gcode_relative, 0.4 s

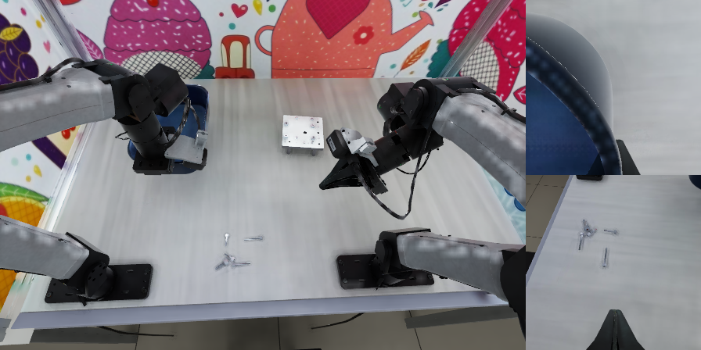R 125 -157 174, -15 78 -61, 99 17 -2, 0. L 218 170 100, 8 0 -100, -100 4 -8, 3. Camera -123 -12 609, 53 -5 -85, -5 -100 3

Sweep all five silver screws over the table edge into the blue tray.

T2 G91 G1 X-43.1 Y-12.4 Z1.1 A0.1 B-0.4 C-12.4 S0.0
